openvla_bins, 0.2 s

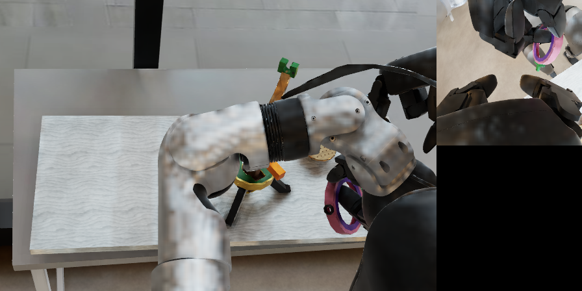R 234 0 695, 0 100 9, -85 -5 53, 31, tips -21 79 124, -19 117 116, -53 60 56. L 148 44 688, -38 -21 90, 46 81 38, 10, tips 1 74 125, 0 90 128, 42 40 58. Camera 780, 14 -61 -78

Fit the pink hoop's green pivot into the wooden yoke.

110 125 127 118 137 128 76 128 128 128 128 128 128 128 128 128 127 120 115 125 127 148 0 128 128 128 128 128 128 128 128 128
